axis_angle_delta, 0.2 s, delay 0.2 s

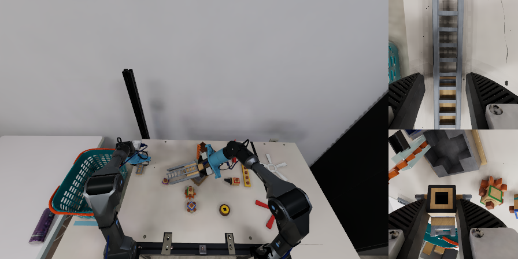R 347 -19 140, 16 53 -83, -89 -28 -35, 31. L 428 336 25, 26 -2 -96, -2 -100 1, 47. Camera -87 36 853, 70 -2 -71, 1 -100 3

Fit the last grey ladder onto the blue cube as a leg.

right position: 0.0 0.0 0.0; rotation: -0.19 -0.88 0.44 0.1; gripper: 0.0
left position: -0.1 -0.2 0.0; rotation: 0.09 0.05 -0.99 0.2; gripper: 0.2
